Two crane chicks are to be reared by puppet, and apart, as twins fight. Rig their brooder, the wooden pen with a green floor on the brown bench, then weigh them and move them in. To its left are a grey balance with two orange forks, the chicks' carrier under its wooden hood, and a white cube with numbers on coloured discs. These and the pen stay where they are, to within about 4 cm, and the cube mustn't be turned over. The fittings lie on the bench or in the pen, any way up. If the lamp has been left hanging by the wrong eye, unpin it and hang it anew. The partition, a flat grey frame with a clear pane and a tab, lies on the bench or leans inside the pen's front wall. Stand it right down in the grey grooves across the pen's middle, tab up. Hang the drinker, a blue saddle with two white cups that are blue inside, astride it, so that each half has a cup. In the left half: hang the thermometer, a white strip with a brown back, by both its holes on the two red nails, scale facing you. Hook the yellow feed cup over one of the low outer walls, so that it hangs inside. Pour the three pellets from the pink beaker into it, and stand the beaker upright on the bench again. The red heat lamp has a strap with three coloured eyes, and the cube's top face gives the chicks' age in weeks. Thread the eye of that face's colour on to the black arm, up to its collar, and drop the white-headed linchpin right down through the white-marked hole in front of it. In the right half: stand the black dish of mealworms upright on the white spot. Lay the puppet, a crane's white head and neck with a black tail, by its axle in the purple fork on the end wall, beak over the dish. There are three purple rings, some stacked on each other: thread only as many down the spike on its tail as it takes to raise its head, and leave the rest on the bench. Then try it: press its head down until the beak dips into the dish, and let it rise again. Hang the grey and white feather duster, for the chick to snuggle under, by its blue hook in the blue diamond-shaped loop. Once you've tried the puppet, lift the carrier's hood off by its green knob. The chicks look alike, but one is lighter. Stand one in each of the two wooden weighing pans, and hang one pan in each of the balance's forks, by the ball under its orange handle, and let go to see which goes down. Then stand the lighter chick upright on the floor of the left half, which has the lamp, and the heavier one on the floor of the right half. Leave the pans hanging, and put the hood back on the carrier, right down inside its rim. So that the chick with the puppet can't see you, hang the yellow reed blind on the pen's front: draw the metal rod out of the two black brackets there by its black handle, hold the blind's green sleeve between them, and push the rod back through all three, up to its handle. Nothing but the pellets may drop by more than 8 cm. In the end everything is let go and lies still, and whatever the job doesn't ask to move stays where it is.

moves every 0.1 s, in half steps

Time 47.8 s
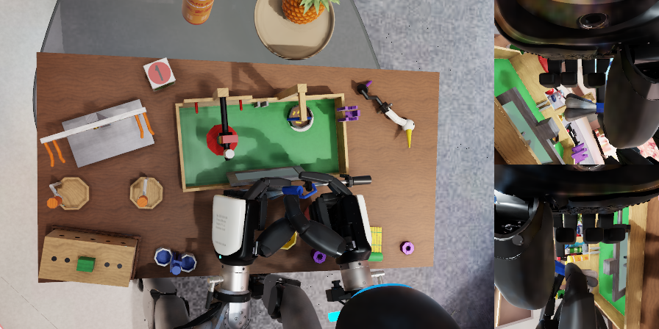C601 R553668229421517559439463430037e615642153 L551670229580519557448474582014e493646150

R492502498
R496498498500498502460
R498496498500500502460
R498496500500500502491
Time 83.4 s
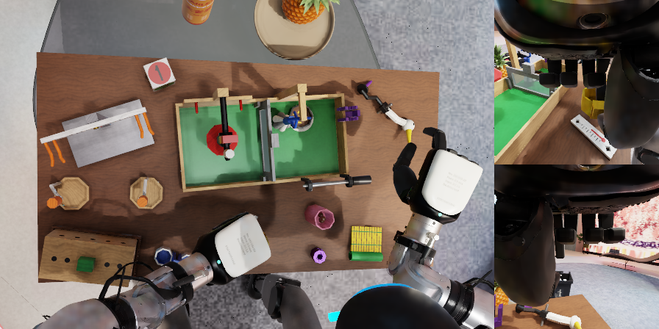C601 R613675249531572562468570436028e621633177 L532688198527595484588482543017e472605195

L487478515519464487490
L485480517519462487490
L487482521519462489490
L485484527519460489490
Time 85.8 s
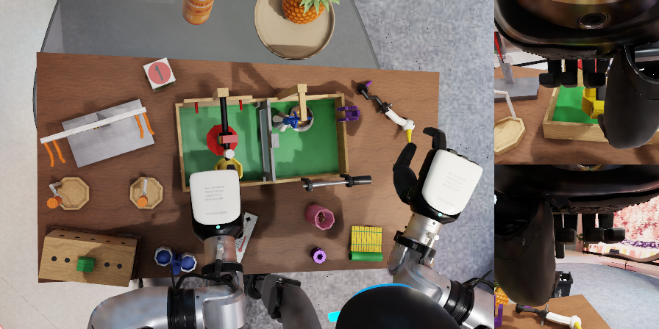C601 R613675249531572562468570436028e621633177 L530694228525595518490484598017e484639189

L499506510e507496516
L504508508500496500490
L506510506
L504508508502498502490
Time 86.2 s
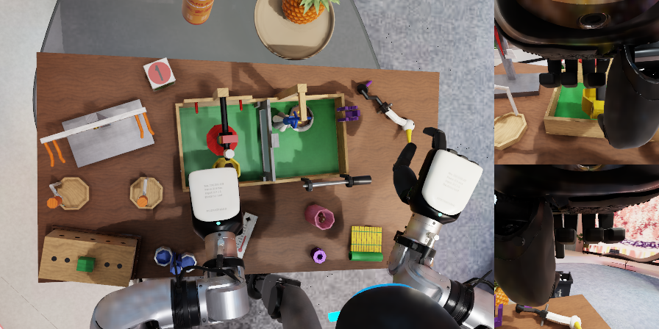C601 R613675249531572562468570436028e621633177 L529697228524596516488486598017e485639191

L504500510
L506494508
L504492508
L504492508
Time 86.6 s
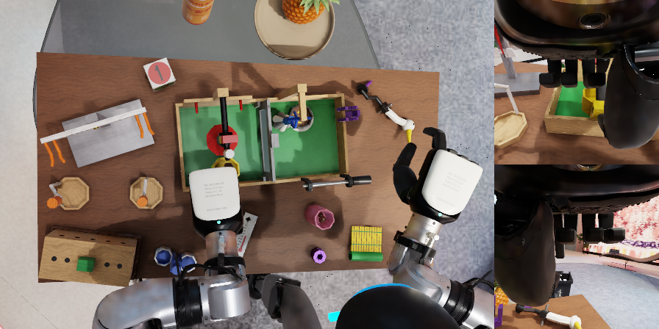C601 R613675249531572562468570436028e621633177 L529697228523596516488487598017e486639191

L504492508
L504492508
L504494506
L502496506
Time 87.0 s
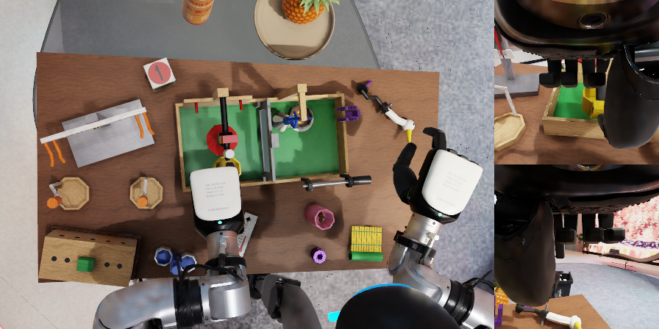C601 R613675249531572562468570436028e621633177 L530697229523596517488485598017e486640191

L500496504
hold
hold
hold
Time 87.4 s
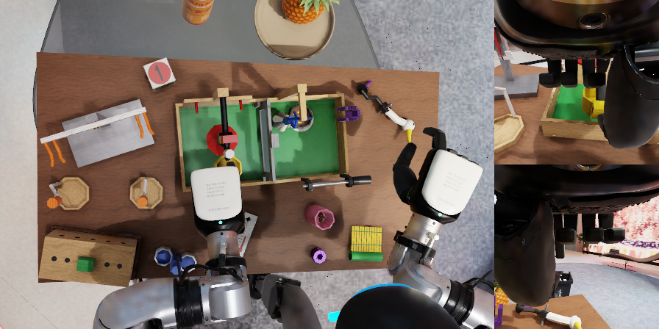C601 R613675249531572562468570436028e621633177 L530696229524595518488485598017e486640190

hold
L496506494504500498490
L495510488508500498490
L499518486506502498490
L501522490
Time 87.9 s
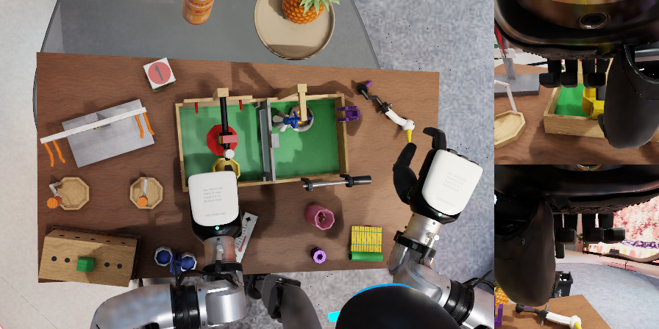C601 R613675249531572562468570436028e621633177 L530698228525594521487481597017e485640188

L502524494
L498524496
L500524494
L502522494
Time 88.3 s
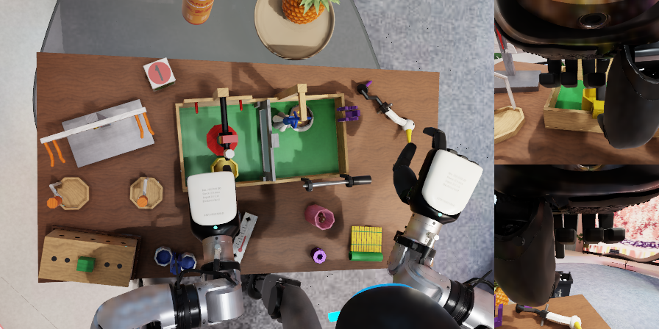C601 R613675249531572562468570436028e621633177 L529701228525594522487480597017e485640188

L504520496e506498510
L504522494e506498510
L502520492
L498512492
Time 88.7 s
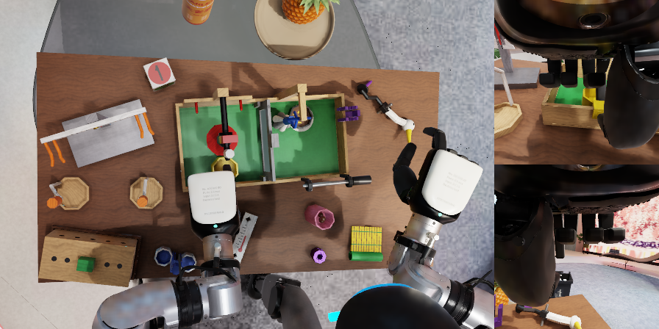C601 R613675249531572562468570436028e621633177 L530704228525594522488480597017e485640189

L500508492
L500506494
L500506494
L500506494
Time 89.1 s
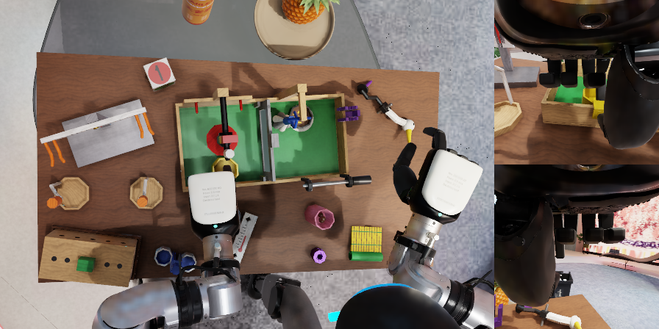C601 R613675249531572562468570436028e621633177 L530704228525594522488480597017e485640189

L500504496
L500504496
L500504496
L500504496
L500502496
L500502496
L500502496
L500502496
L500502496
L500502496
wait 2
R503512512507492488500 L500502498498500500526
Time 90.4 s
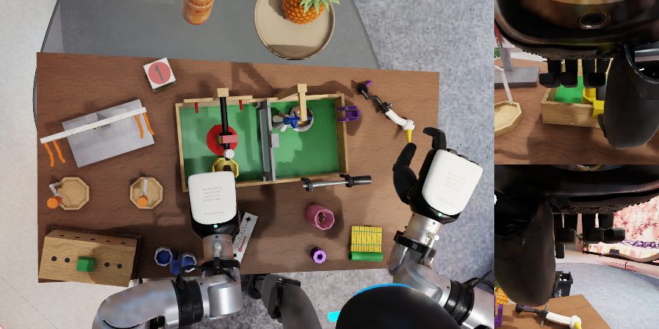C601 R613676250531571563469570436028e620633177 L530704228525594522488480597017e486640190

R505526526513482475500 L500502498498500500526
R506526534518476465500 L500502498500500500513
R502522534518474463500 L500494508504500500505
R496508534520474465500 L494474508
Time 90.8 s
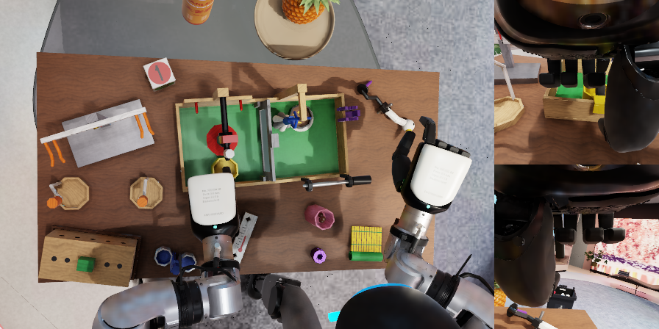C601 R614679256534558574490581442028e618636179 L529705226525595519488483598029e485640189

R492496534522474465500 L490456508
R486482533524474467500 L486442509
R480472531526474467500 L486440509
R473460529526474469500 L489448489516500491500
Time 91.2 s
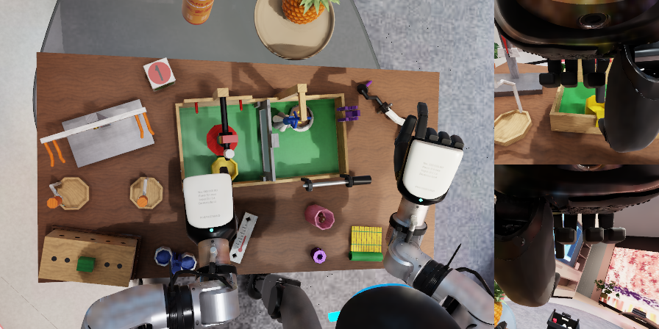C601 R611675262531538587515588456028e616639181 L527697226525595520488482598030e481637188

R469452530527476471500 L492454468527504485500
R463444526527476473500 L492454460539506482500
R459440522527476473500 L494448462545510482500
R471460513517484481500e496506498 L501460474533508484500
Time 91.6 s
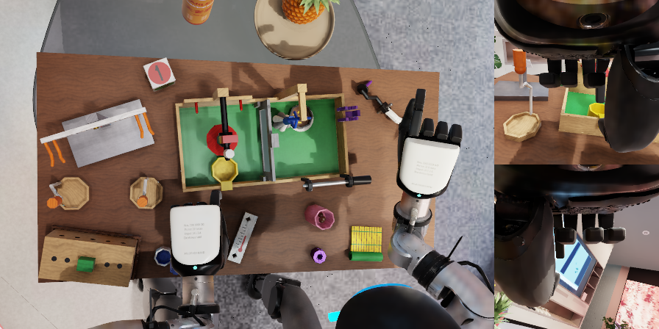C601 R605665267522519596534590474028e615640183 L523691218533587536488465593030e474634179

R468460510517486481500e496506498 L493462474531508488500
R465446512521486481500 L483462471536508492500e479484447
R471448513519488483500 L479470471530506496500e481486445
R466452506519486481500 L479462479534508498500
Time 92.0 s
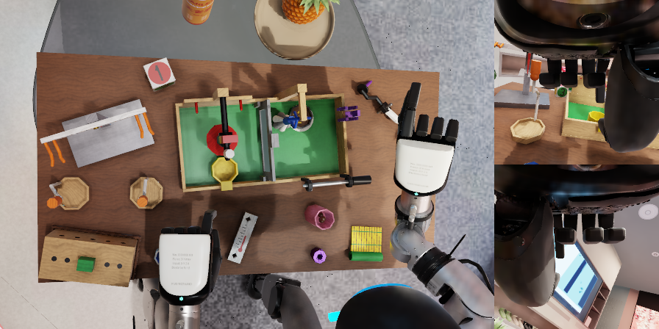C601 R598656269514506599545588488028e614640184 L520686213537579549489451587030e471631171

R458450502519484477500 L469454484540510502500
R466456502517486479500 L471464481534508502500
R460458496517486479506 L463462482534510504500
R451456490519482475506e504494500 L453454484540510508500
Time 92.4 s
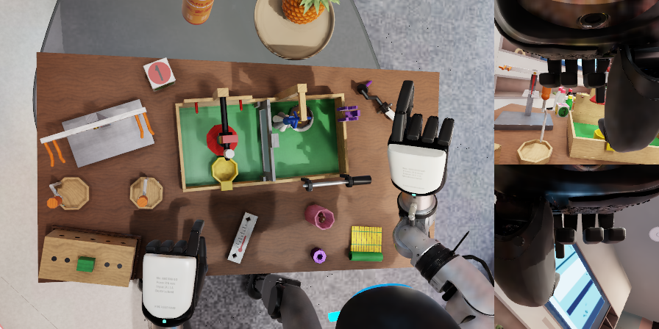C601 R590648269504494600557582503029e614639185 L512681209536569562493435576030e469627161

R464464492515488481505e504498496 L463464486530510506500
R472468491513490483524 L462462494530510508496
R474470491513490483524 L449462491533510512500
R475476489511490485513 L449468485527508513500
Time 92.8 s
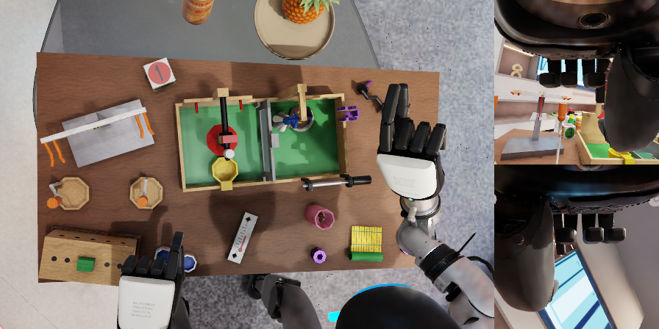C601 R583643266494485599566574515047e615637185 L504675206534559573499423563030e470622150

R475486483509490484513 L446466493527508513500
R473490477507488480512 L438466495523506511500
R471488473509486478508 L427466492523504513500
R472496469509484476505 L424464494512496507500
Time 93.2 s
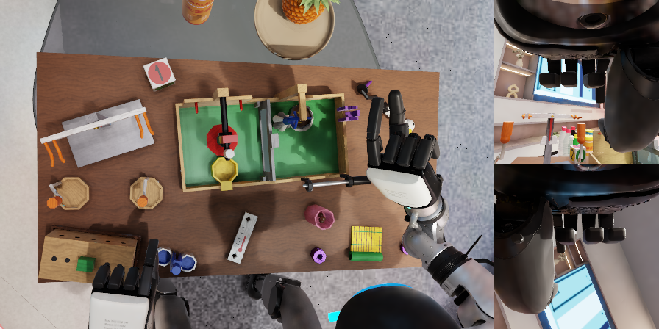C601 R578642262482482597573563525055e617635185 L493669206532550581505414551030e475621140

R474506463507484476505 L419464492504488500500
R478508465505486478505 L430468496500484496500
R480518455503484474500 L454480498500488496500
R481530445502482468500 L472490497500492498500
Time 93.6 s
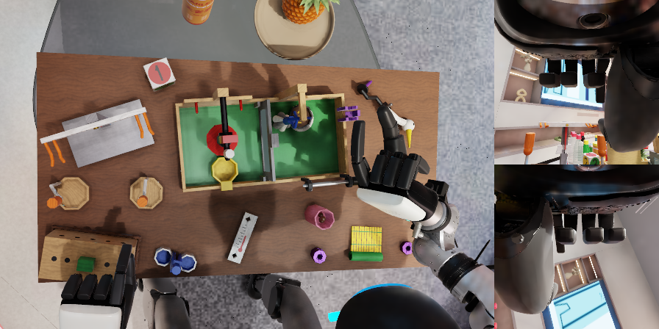C601 R573644254468483593579549536056e619631183 L485665206529548582501414550030e476619138

R487544439500480466500 L482496495e519504481
R493548438498480468500 L484498493e523508477
R500538456497486476500 L490500493
R506542458495488476500 L490500493
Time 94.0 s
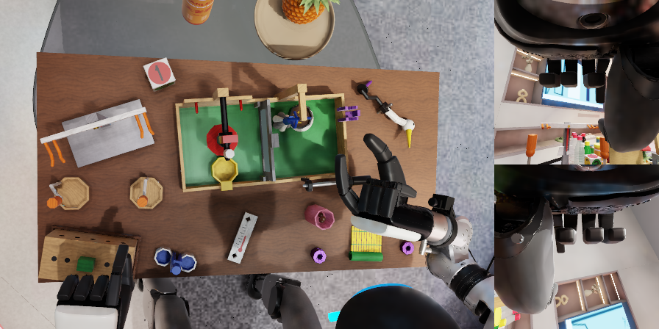C601 R571651244454490588582534547056e621628180 L484664206529548583501413550030e478620136

R510550453493488474500 L490502495
R512552455493490476500e507494482 L492500496
R514554457493490476500e505498482 L494500498e521512485
R516550459495488476500 Le523514483
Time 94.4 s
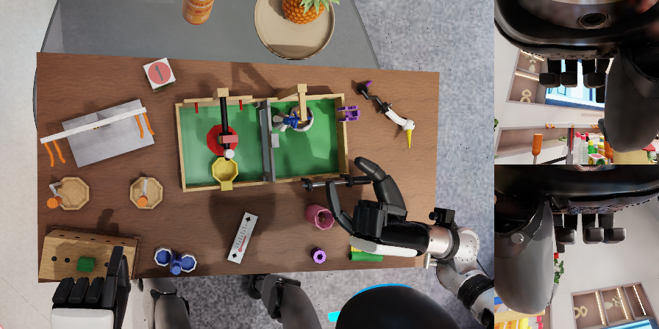C601 R571661234445502583581524553056e622627178 L482665205527549583499414551030e479620134

R516546463495488476500
R520554459493490476500
R524562455489490475500
R526568451489488475500
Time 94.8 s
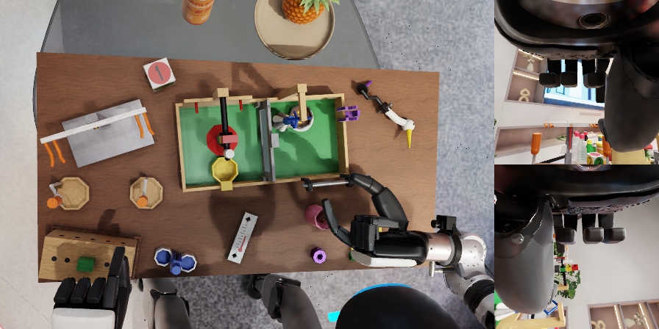C601 R573670226438513577578514561056e623626177 L483665205527549583501414551030e481621133

R528568451487488475500 Le518512491
R528570451487490475500 Le519512489
R527570449485490477500
R522550467489496485500
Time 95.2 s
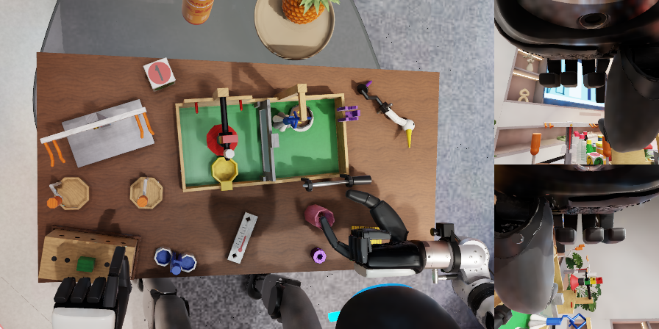C601 R576680217434527570574507567056e623627176 L483665205528549583501414551030e483623133

R522550469489496485500
R524558461487494481500
R526564457485492479500
R528562459485494481500 Le516510493
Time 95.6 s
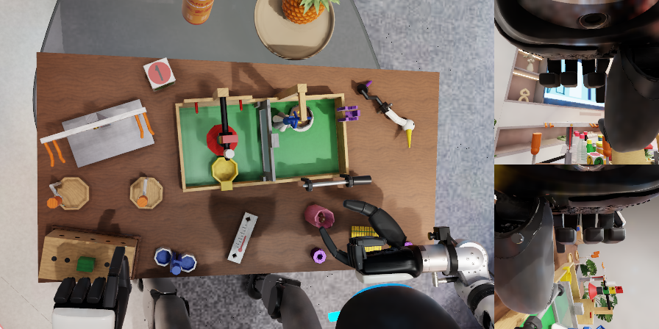C601 R579689211433537564570503571056e622629176 L483665205527549583500414551030e483623132

R528556463487496483500 Le518512493
R526550467487496485500
R522542469489498487500
R517530477490500491500
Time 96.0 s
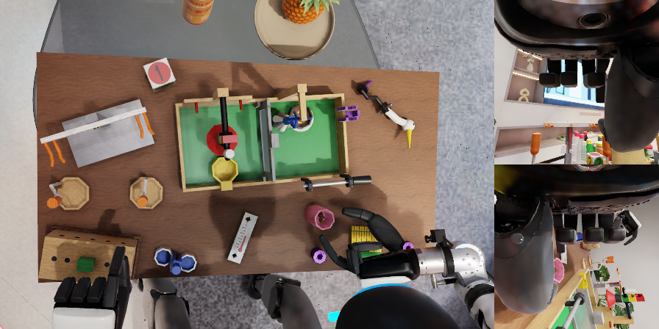C601 R581696206433544559567502574056e622631176 L483665205528549583501414551030e485624132

R509526488492502492500
R504526494494502494500
R504528496494502494500
R504526496494502494500e493510514 Le514510495
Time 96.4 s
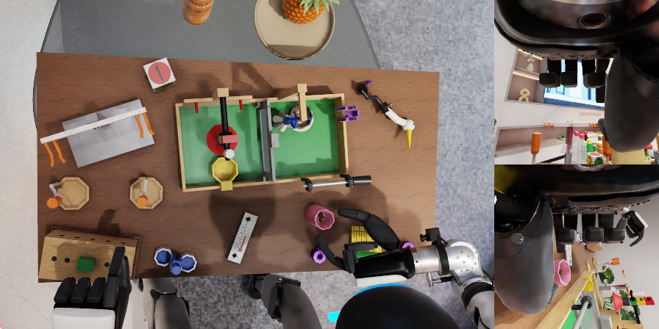C601 R580699206433547557565501576056e621633176 L483665205527549583500414551030e485624132

R506526496494504494500e493508516 Le516512495
R506526492492504494500
R507526490492506494500
R510518496494504496500
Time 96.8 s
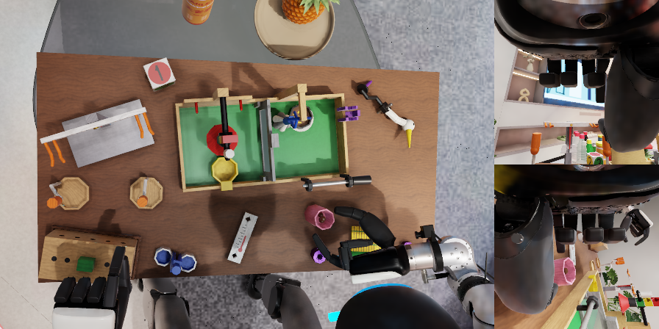C601 R579701206433549556565501576056e620634179 L483665205528549583501414551030e487626131

R510512494496504496500
R510508496496504498500
R510506498496506498500
R508506496
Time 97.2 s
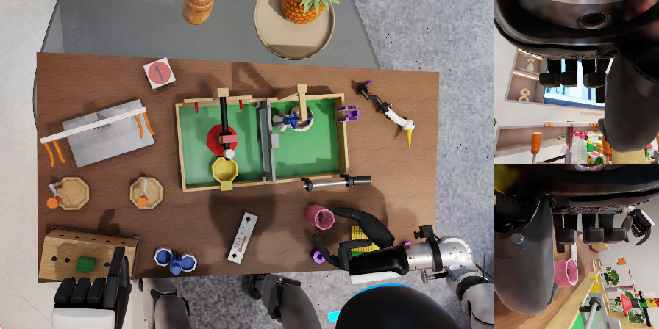C601 R580702206434550556565501576056e620634179 L483665205527549583501414551030e487626131

R508504498
R508504500
R506502500
hold
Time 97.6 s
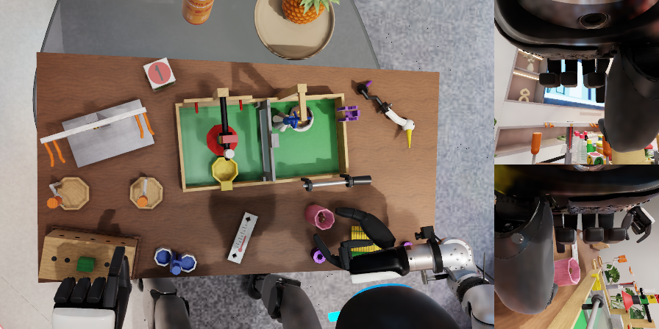C601 R580703206435551557567502575056e620634179 L483665205527549583500414551030e487626131

hold
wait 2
R494506506
R489510513
R487510515
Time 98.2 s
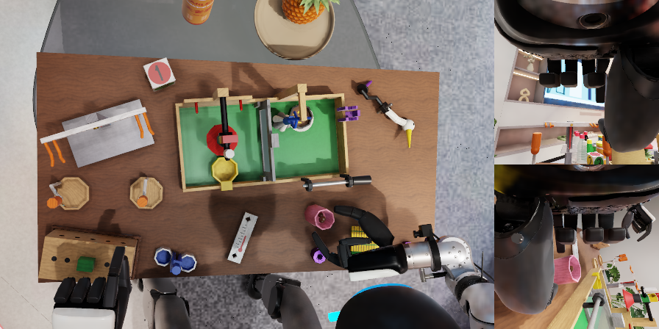C601 R580703207436551557567502574056e619635179 L483665205527549583500414551030e487626131

R490508506
R488508505
R486508507
R484508509
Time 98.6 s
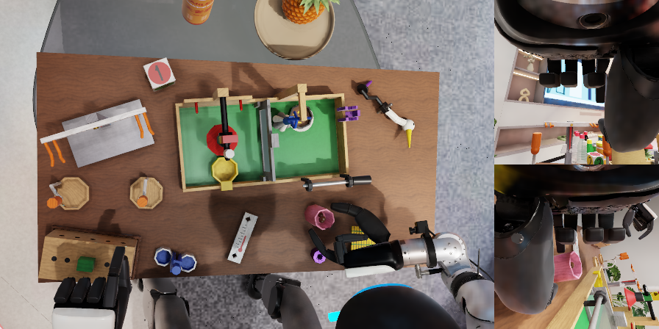C601 R579705208436551557567502574056e618636180 L483665205527549583500414551030e487626131

R485508511e489508521
R488506509e491506518
R494504502
R498504498
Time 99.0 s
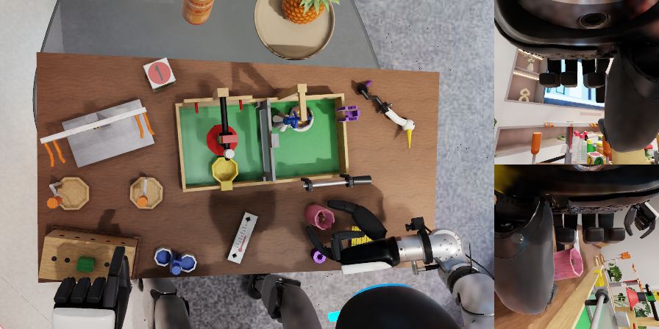C601 R578706209435552556567502575056e617637182 L483665205527549583500414551030e487626131

R494500502502500502460
R494498502502500502460
R494498502502500502466
R494498502502500502467
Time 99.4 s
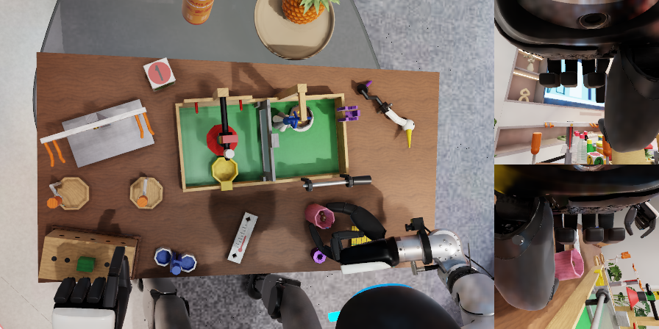C601 R577706209436551557567502574039e617637182 L483665205527549583500414551030e487626131

R496498502502500500467
R498498502500500500467
hold
R500502496
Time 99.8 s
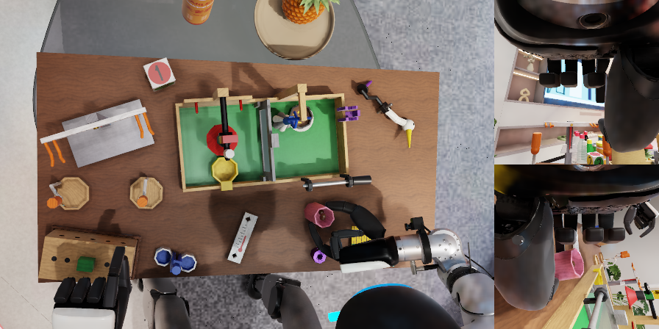C601 R577706210436551557567501574039e617636182 L483665205527549583500414551030e487626131

hold
hold
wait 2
R500478500
R500454500
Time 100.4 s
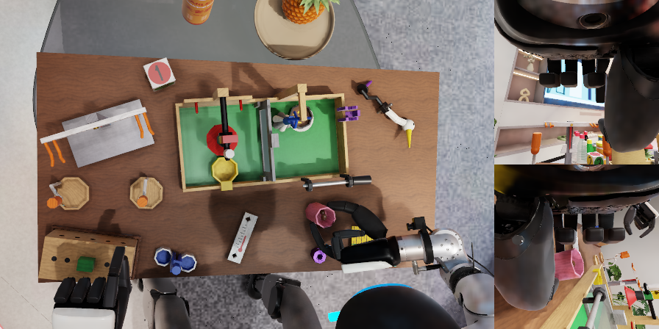C601 R578703211436551558567500574039e618634182 L483665205527549583500414551030e487626131

R482438497498502506490
R459436490495504512490
R438446493491510520490
R424458496489514525490
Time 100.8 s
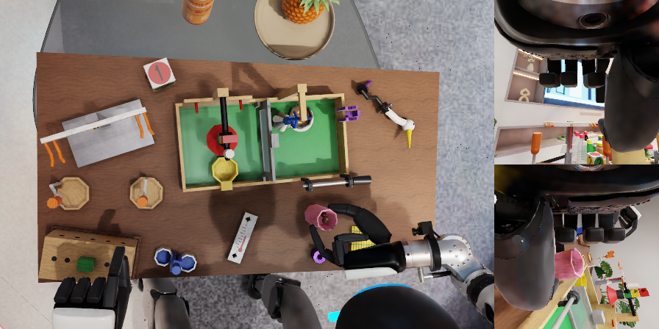C601 R572693211435548559570507571039e622625182 L483665205527549583500414551030e487626131

R424466502489516525490
R426466506489518523490
R422464508487520523490
R432468505487518521490
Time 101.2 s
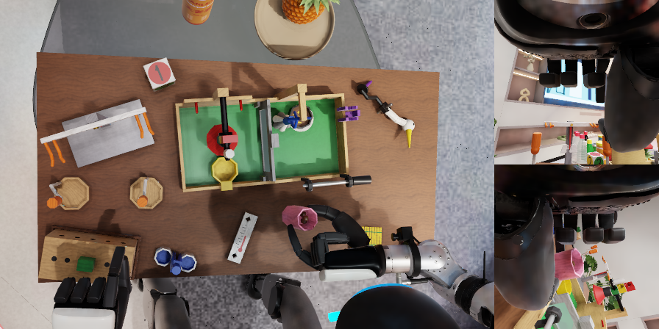C601 R560689212437545564576521561039e622625182 L483665205527549583500414551030e487626131

R428468508485518523490
R420466510481522523490e491512518
R436470509485518519490e491508518
R440474505481522517490
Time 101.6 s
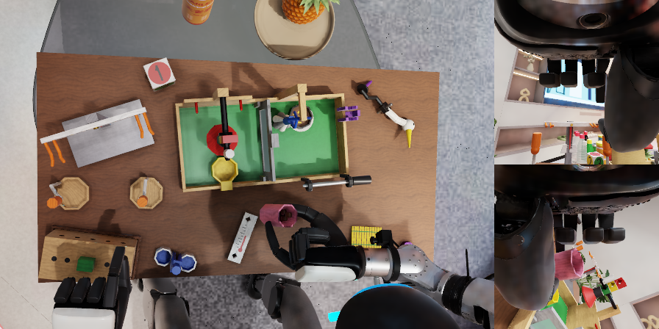C601 R549685214440544567580533550040e620627185 L483665205527549583500414551030e487626131

R434478505475526519490
R422470512473530521490
R427472514471530519490
R433472515471530519490
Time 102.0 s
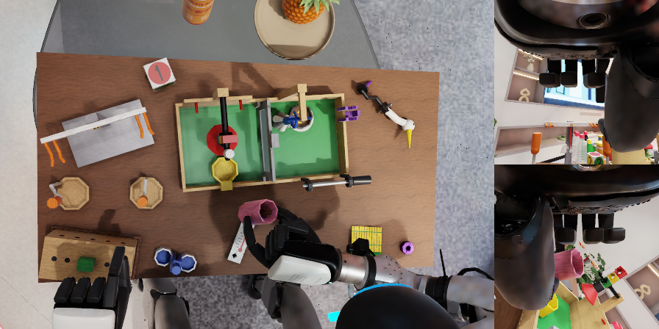C601 R538683216449551569584546528040e617632187 L483665205527549583500414551030e487626131

R435472517473532519490
R439476519475534517490
R443474523475534517490
R449472529477534517490
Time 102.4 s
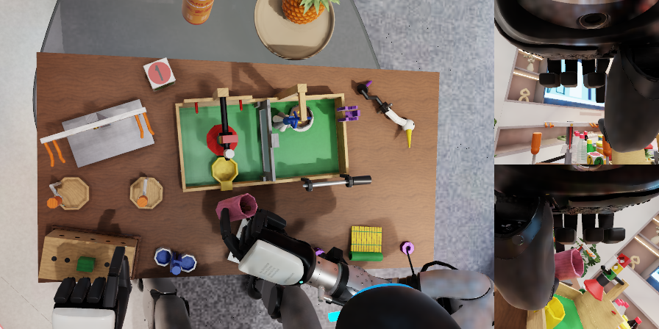C601 R529683218460561569584554501040e611640189 L483665205527549583500414551030e487626131

R453474528477536517490
R457478528479536517490
R459480530479536517490
R466482536483538517490
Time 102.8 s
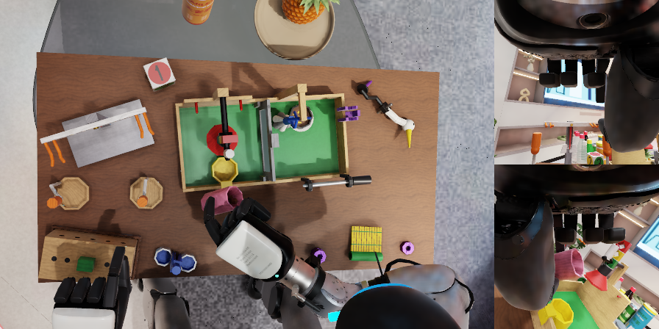C601 R522684221471570566578557474040e602648190 L483665205527549583500414551030e487626131

R468486536483538519490
R472490537485540519490
R474490539487538521490
R478492541487538523490
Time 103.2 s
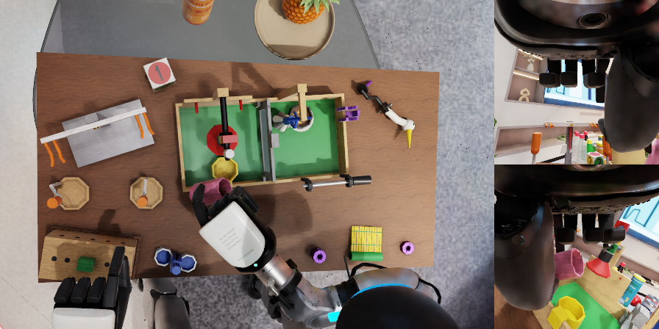C601 R518687225480576562565557450040e591655187 L483665205527549583500414551030e487626131

R482494541489536525490
R486500539489534525490
R488498535495528522490e458510492
R487492529497522520490e466506496
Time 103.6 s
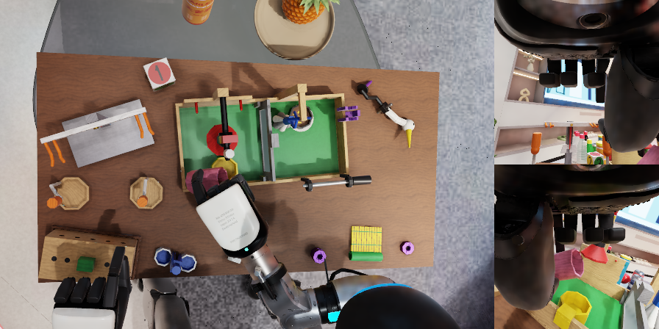C601 R517691230485580559548558434040e584658183 L483665205527549583500414551030e487626131

R489488519499514516490
R485488513501510516490
R483484517503510518490
R483486517503510520490
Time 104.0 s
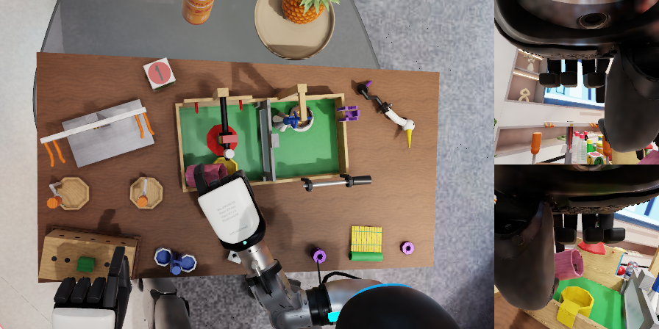C601 R517694232485580558539559429040e581659182 L483665205527549583500414551030e487626131

R485486517503510520490
R483482515503508518490
R483478511503504514490
R482474507504500510490
